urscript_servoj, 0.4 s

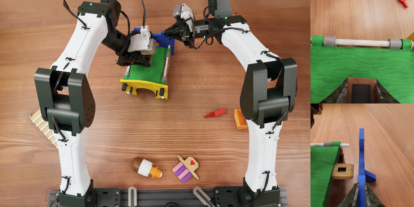R joints 9 139 112 -25 -62 -48, 531 -14 135, 16 92 -34, 99 -17 0, 8. L joints -10 135 119 -76 44 91, 429 57 131, -11 -66 -74, -99 17 0, 26. Camera 50 10 786, 33 3 -94, -1 -100 -4
servoj([0.1647, 2.4291, 1.9588, -0.4324, -1.0738, -0.8317]) # right
rq_move(233) # right
servoj([-0.1765, 2.3476, 2.0816, -1.3196, 0.7599, 1.5810]) # left
rq_move(182) # left

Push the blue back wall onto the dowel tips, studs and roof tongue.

servoj([0.1677, 2.4148, 1.9256, -0.4066, -1.0684, -0.8265]) # right
rq_move(255) # right
rq_move(255) # left
